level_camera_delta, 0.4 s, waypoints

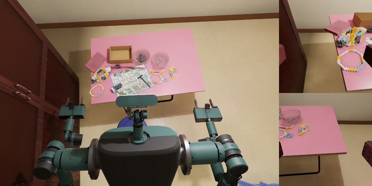R 401 1147 344, -3 36 93, 100 -2 3, 86. L -449 1182 372, -4 34 94, 100 1 4, 86. Camera 1357, -1 94 33, 100 1 0

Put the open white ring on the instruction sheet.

R498500500 L550520530494507488500
